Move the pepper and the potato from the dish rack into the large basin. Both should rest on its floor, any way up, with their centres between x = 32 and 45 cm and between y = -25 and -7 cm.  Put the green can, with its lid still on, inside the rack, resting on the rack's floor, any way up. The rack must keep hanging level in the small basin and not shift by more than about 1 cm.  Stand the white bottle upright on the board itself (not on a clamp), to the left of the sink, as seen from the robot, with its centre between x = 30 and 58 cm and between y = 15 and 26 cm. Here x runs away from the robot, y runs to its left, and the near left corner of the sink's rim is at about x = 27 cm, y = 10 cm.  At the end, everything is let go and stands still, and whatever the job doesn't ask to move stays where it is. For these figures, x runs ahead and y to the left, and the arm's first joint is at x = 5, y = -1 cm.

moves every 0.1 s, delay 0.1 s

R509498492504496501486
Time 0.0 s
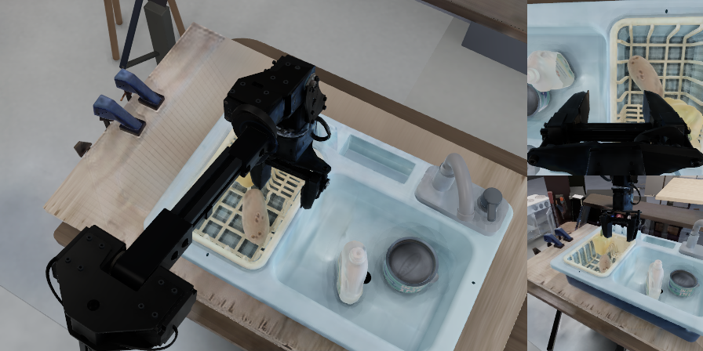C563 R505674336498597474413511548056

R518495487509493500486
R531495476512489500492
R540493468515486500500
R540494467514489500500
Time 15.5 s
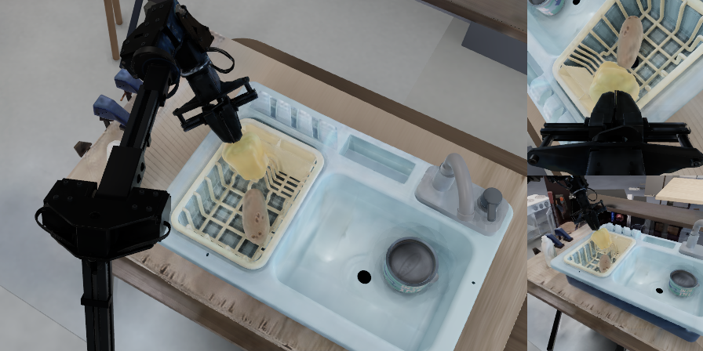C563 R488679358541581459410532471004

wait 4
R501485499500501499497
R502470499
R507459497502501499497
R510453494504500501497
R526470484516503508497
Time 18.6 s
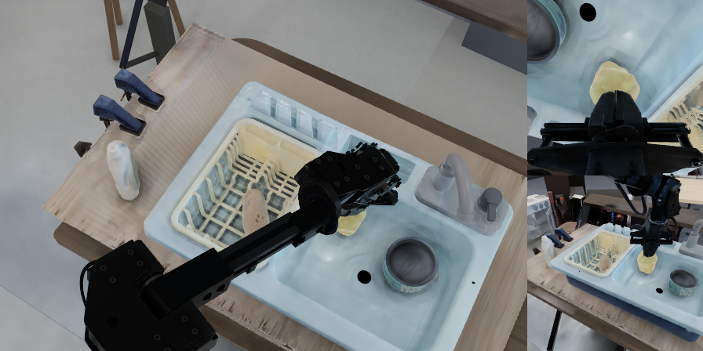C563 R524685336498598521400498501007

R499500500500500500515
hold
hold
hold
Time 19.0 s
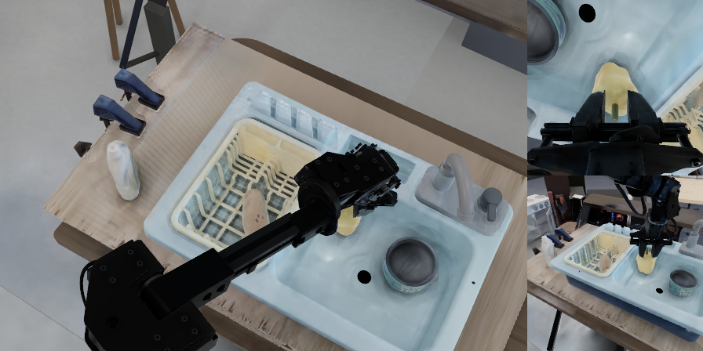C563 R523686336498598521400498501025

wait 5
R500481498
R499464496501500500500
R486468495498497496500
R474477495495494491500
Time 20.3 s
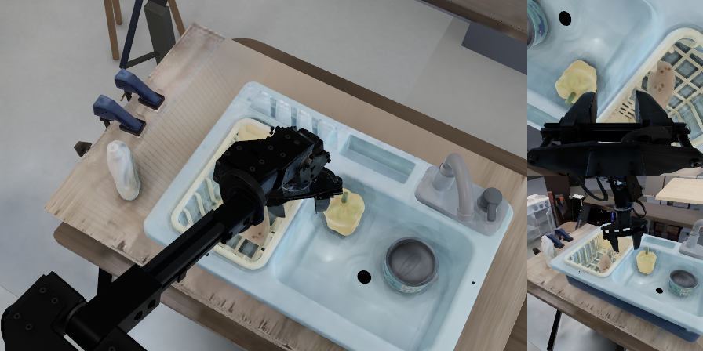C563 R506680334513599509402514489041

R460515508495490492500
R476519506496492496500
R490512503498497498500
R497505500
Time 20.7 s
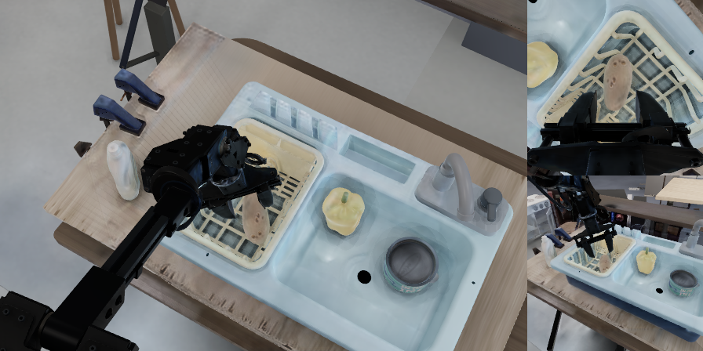C563 R493685336522597506405523477041

R499502500
hold
hold
R503511500
R508520499499501499500
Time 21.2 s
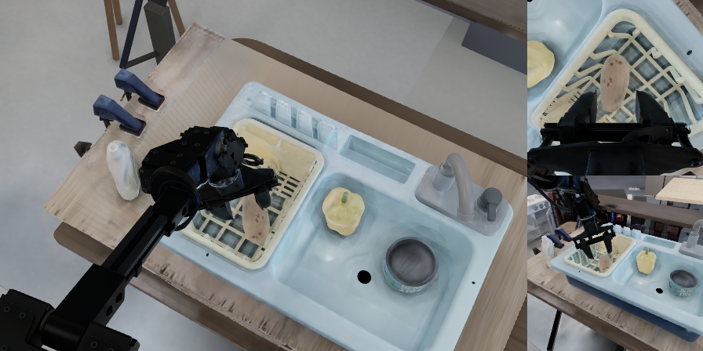C563 R493686337523597506406523477041

R508522498
R507520498
R506515498
R505511498
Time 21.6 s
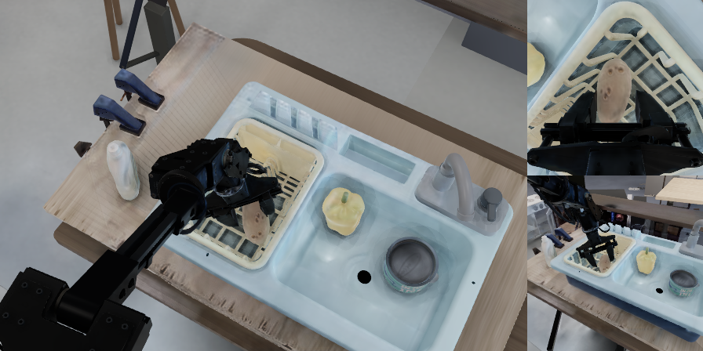C563 R494694337523597506406524476041

R504506499500501500460
R504502498500501500460
R503502498499502500470
R503501498499501500472
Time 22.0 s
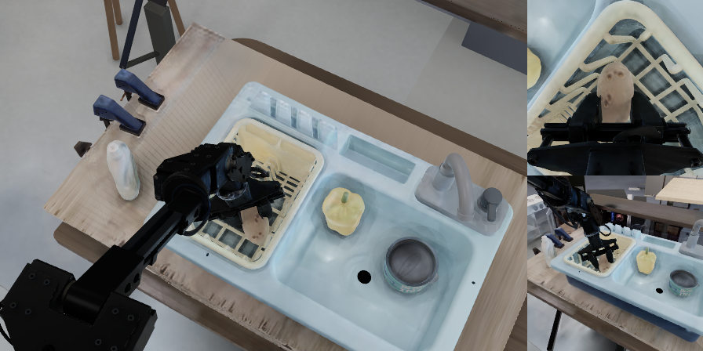C563 R495696338523597506406524476030

R503501498499501500472
R502501498499501500472
R502501498
R502501499
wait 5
R495484500501500500490
R490468502502500501490
R489455500
R490444500504498499490
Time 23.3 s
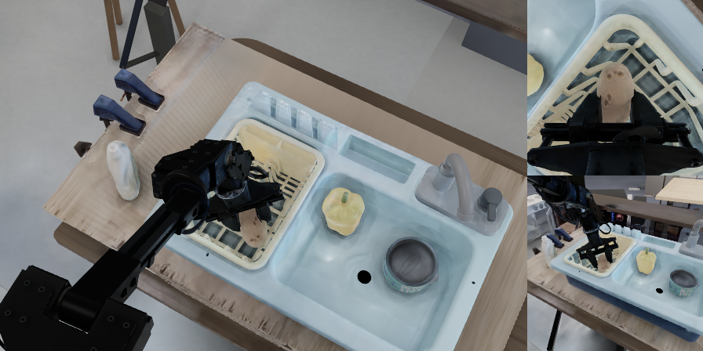C563 R494691335522597501405522478030

R510459493503503504490
R528477486502508510490
R548488477501514512490
R559493472500516513490
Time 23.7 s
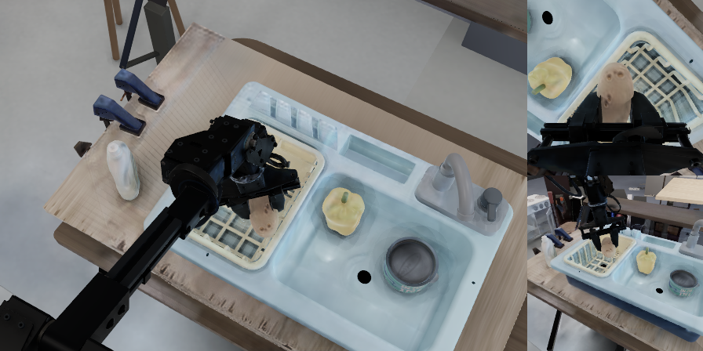C563 R500678332514599502402514484030

R550498477500513512490
R538501484500511510490
R522519490500506506490
R513537494501502502490
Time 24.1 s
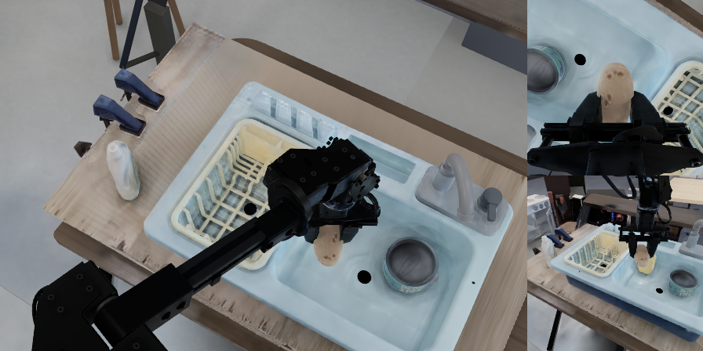C563 R518678323499600499400499502030

R506543497
R500542497
R498530499501500501490
R498519501
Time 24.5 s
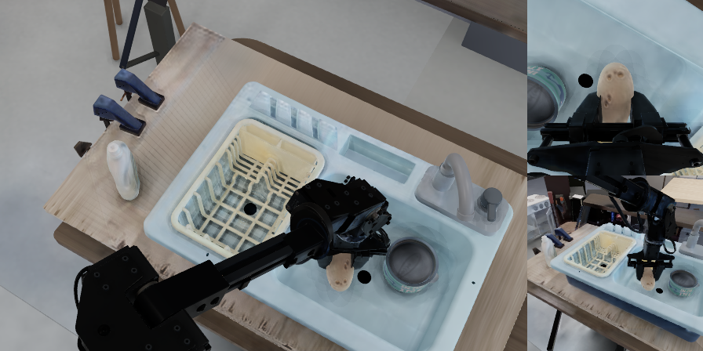C563 R522694321498600499400498504030

R499507503
R498500503
R498500503
R498500503
R498501503
R498500504
R498500503
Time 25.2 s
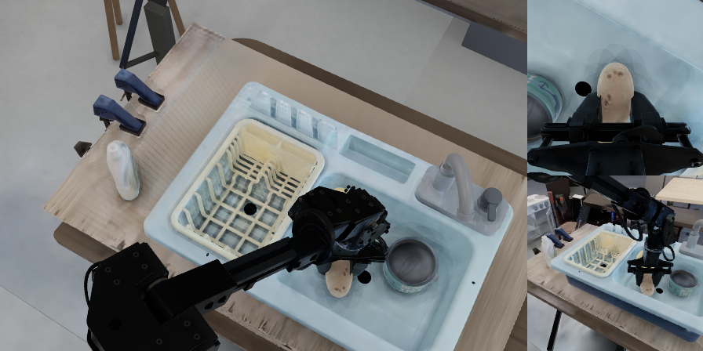C563 R522697321498600499400498505030

R498500502
R498500502
hold
hold
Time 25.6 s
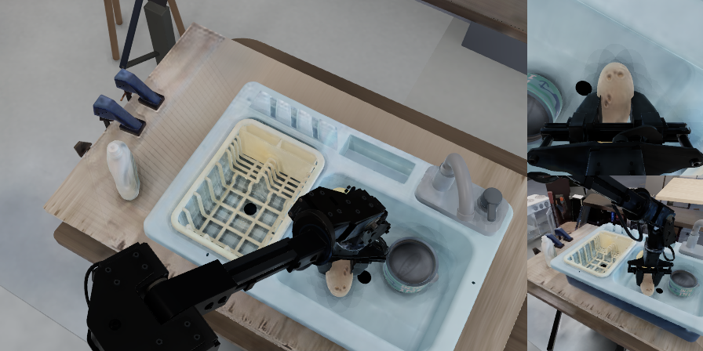C563 R522697321498600500400498505029

hold
R500500500500500500515
R500500500500500500515
R499500500500500500511
hold
R501498501
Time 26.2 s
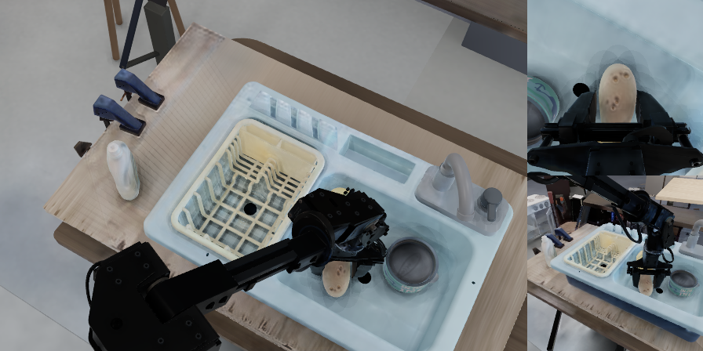C563 R522698321497600500400497505042

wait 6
R501482501
R501466501501499499500
R511462503501504499500
R520464502500508499500
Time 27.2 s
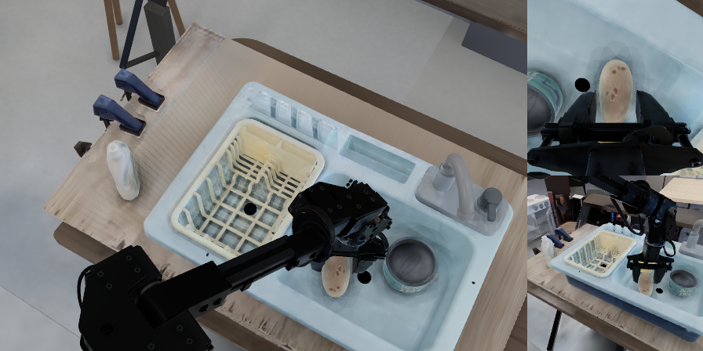C563 R522692321496600499400496505042

R532483502500518500485
R543498500500528500485
R535516497500521500492
R522526497500511500500
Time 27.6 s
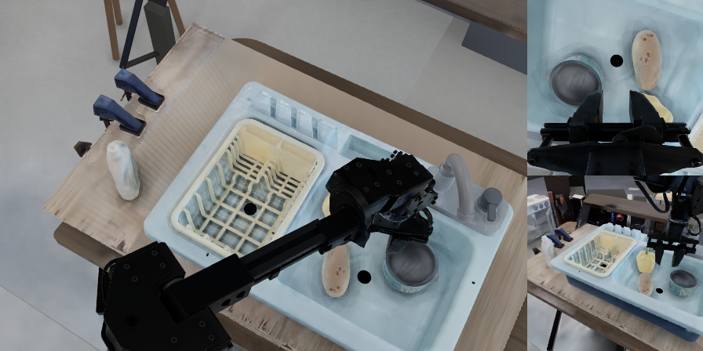C563 R534684324499600501404499527029

R510517499500506500500
R504506499500503501500
R503500499
R503499499
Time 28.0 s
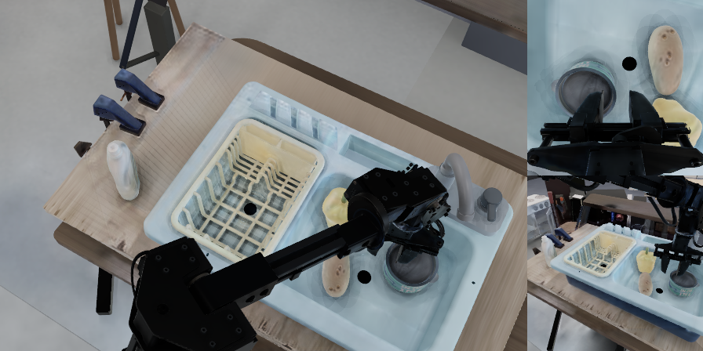C563 R537689323498600500405498532029

R502500498
R502500498
R502501498
hold
hold
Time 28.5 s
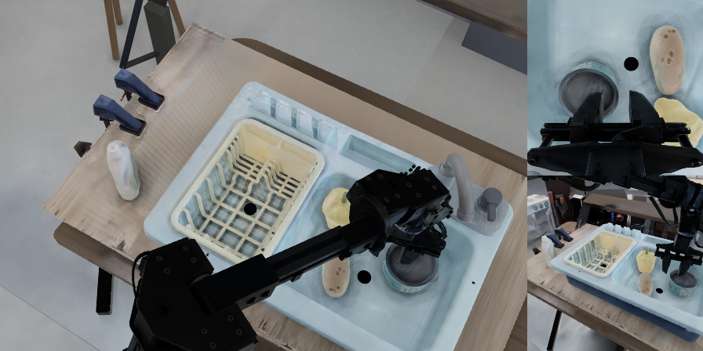C563 R537689323498600500406498533029

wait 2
R498509499
R496517498499500501500
R495517497
R497515498
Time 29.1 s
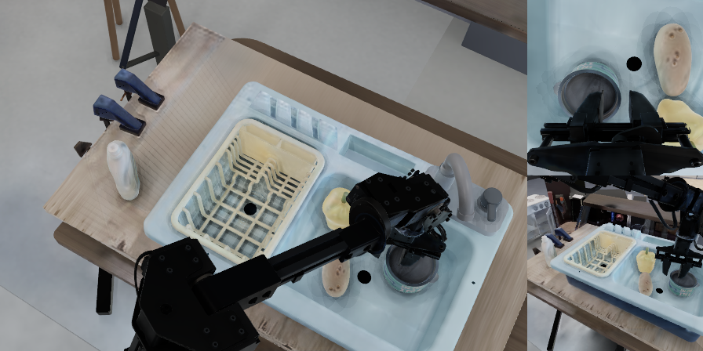C563 R538692323499600501406499534029

R498508499500500501494
R498504499500500501494
R497503499499500501488
R497504499499500501488
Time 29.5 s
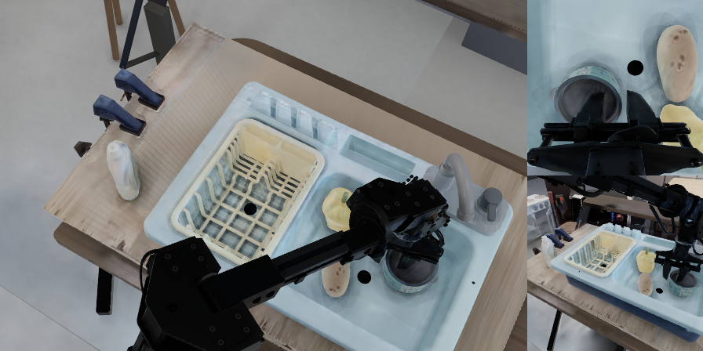C563 R538694323499600501406499534022

R497503499499500501490
R496504499499499501492
R497503499499500501494
R498502499499500501495
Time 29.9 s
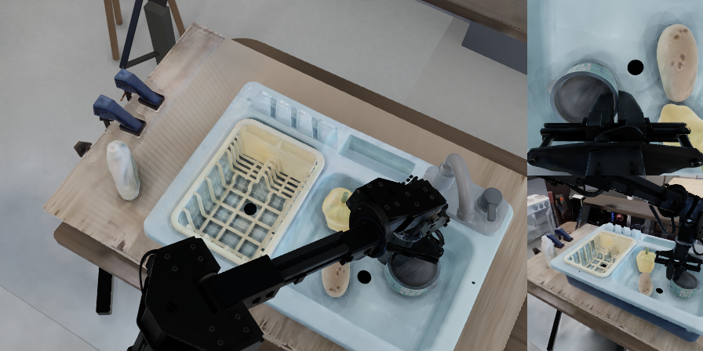C563 R538694323499600501406499534007

R498502499499500501495
R499502499500500500495
R499502499500500500504
R498501499
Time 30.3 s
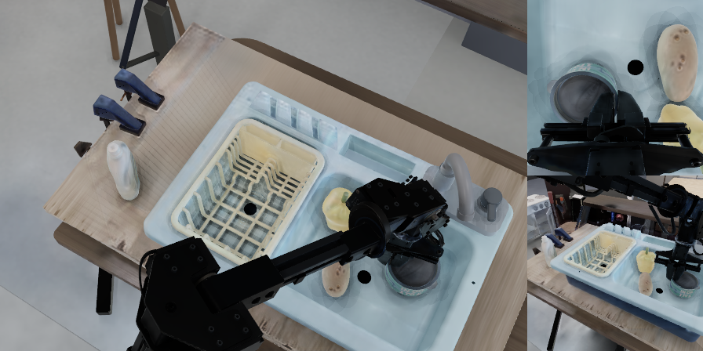C563 R538694323500600502406499534007

hold
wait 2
R496484502
R492468505501499500500
R480457509501503499500
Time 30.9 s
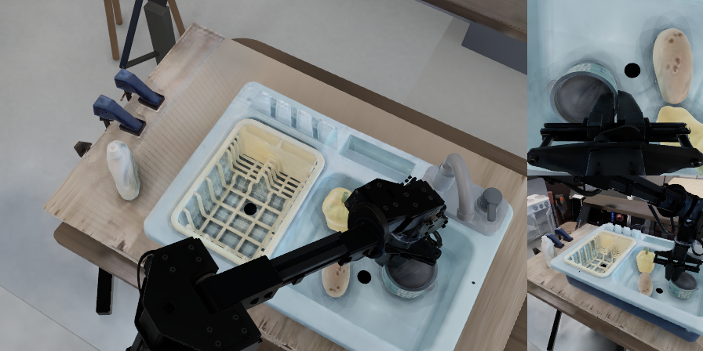C563 R536693322496600500406497535007

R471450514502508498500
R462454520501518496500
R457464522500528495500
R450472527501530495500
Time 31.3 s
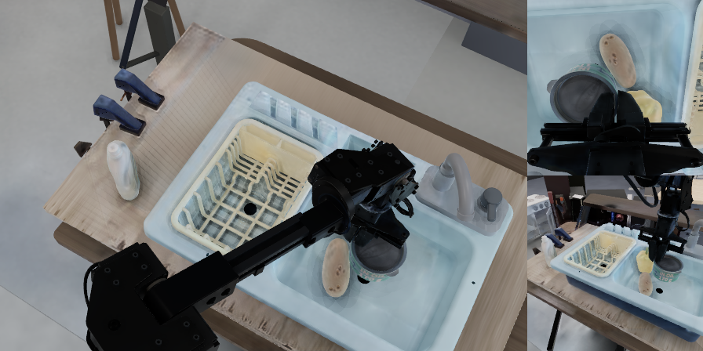C563 R524680326495600499420496559007

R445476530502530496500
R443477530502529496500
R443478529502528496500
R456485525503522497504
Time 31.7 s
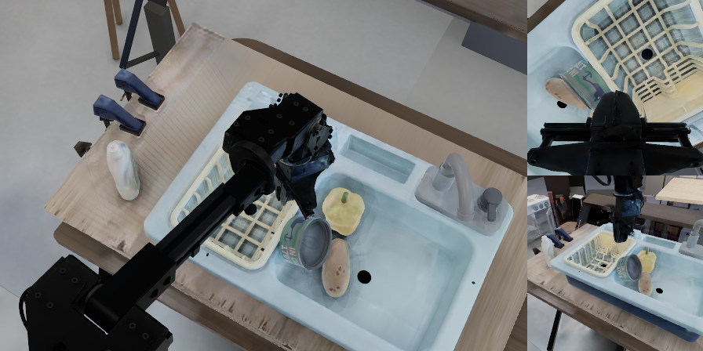C563 R503674336496600498462500592001

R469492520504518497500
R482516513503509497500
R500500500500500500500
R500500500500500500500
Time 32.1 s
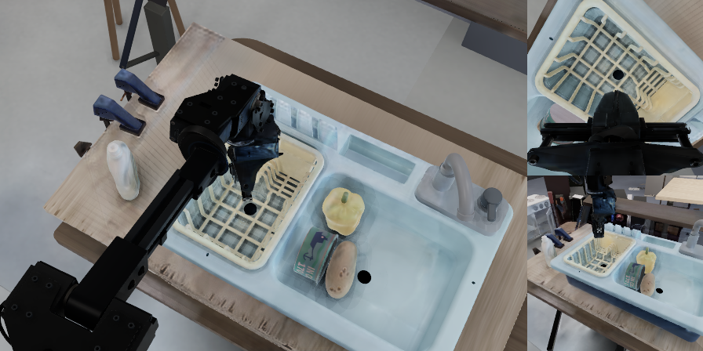C563 R491676340497600498484501599000

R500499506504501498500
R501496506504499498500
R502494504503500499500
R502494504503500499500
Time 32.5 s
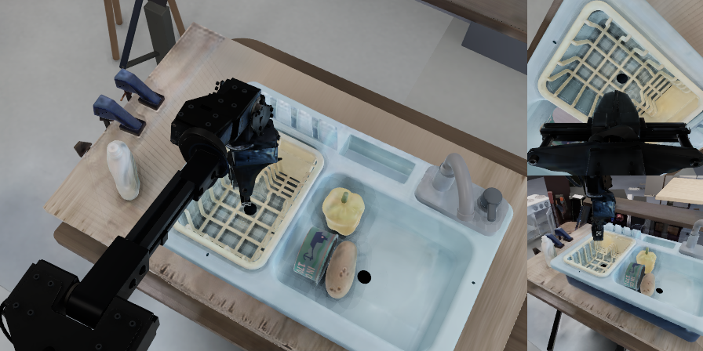C563 R491677340497600498484502599000

R513493496503483498540
R524494487504467497540
R534497478504466498532
R541497472504469499513
R543500472503468499500
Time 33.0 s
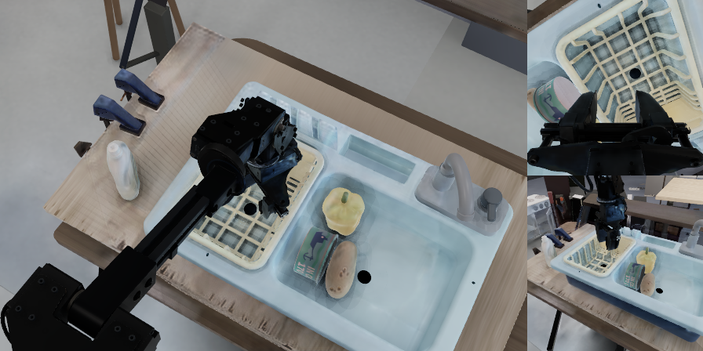C563 R499678334498600499440500580043

R542503472503466499500
R532506479503474499500
R524507484502484499500
R513504492501492500500
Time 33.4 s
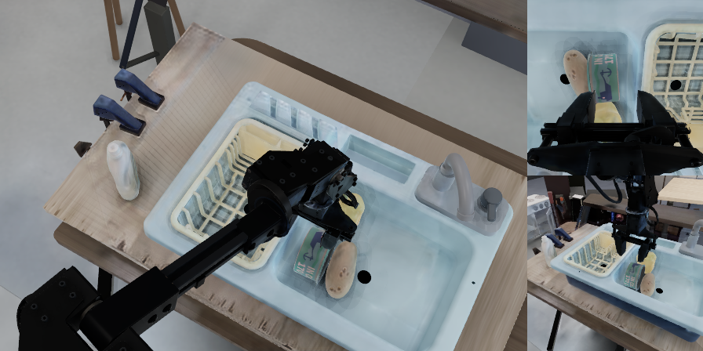C563 R513680325499600502411498546044

R506500498
R503497501
R503497502
R503497502
R502497502
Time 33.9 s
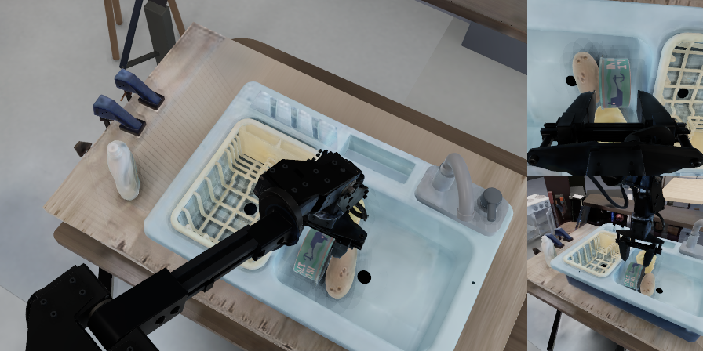C563 R514681324498600501410498543045

R502497502
R502497501
hold
hold
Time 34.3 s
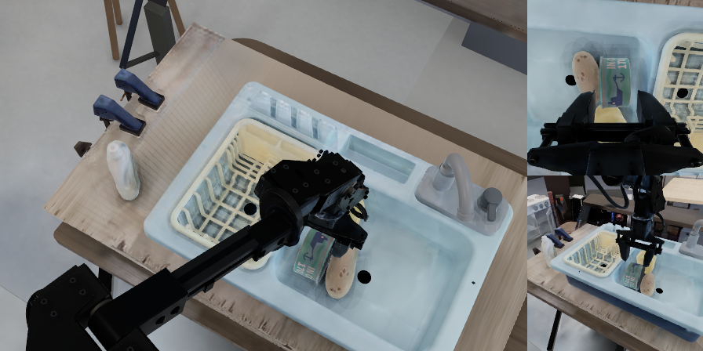C563 R514681324498600501409498542045

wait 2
R501512498499500500500
R503524496497500499500
R501524495496500500500
R499520495497500502500
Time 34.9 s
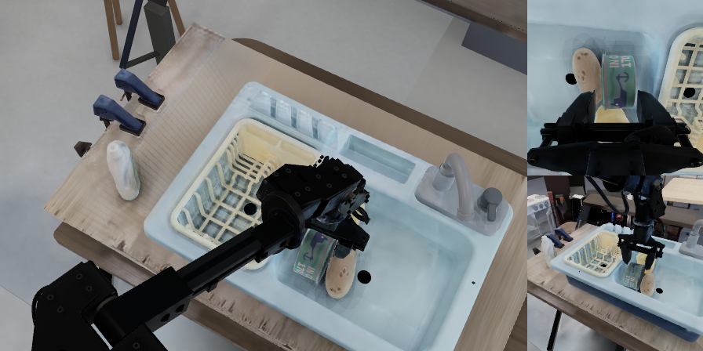C563 R515685324499600503410498543045

R500511497499500501494
R500505497499500500494
R499502498499500500488
R499502498499500501488
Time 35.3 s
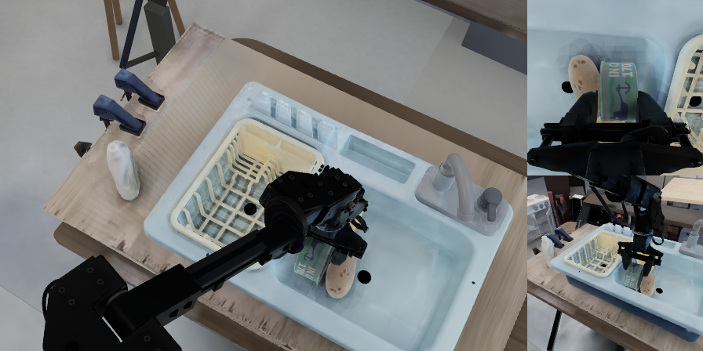C563 R515689324499600502410498543038

R500502498499500500488
R500502498499500500494
R499501498499500501494
R499501499499500500494
